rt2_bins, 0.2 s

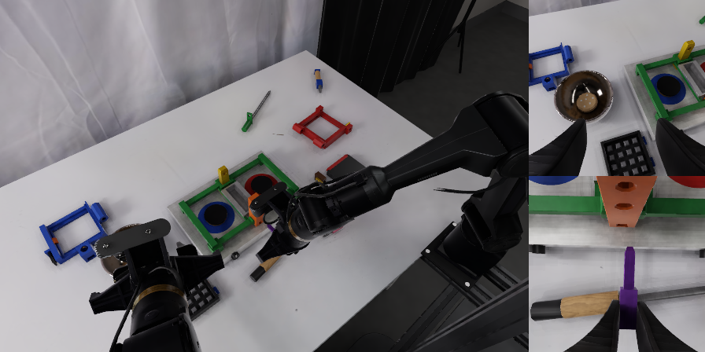R 234 0 53, 32 1 -95, 2 -100 -1, 13. L 261 224 228, 74 -19 -64, -27 -96 -2, 54. Camera 0 227 697, 49 -37 -79, -60 -80 0

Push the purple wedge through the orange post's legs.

0 132 128 127 128 128 128 255 128 128 128 128 128 128 119
